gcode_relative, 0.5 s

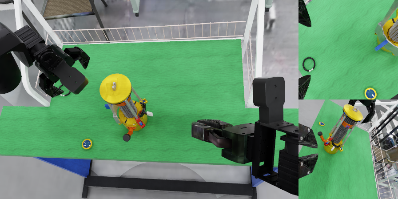R 367 -185 231, 42 64 -65, 36 -77 -52, 14. L 522 190 132, 13 4 -99, -79 60 -8, 93. Camera 160 -200 874, 38 19 -91, 10 -98 -16

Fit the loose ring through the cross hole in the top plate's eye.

T1 G91 G1 X0.8 Y-0.6 Z1.4 A0.4 B-0.3 C0.0 S14.5
T2 G91 G1 X14.6 Y35.2 Z-31.0 A4.7 B-1.0 C-2.3 S93.4
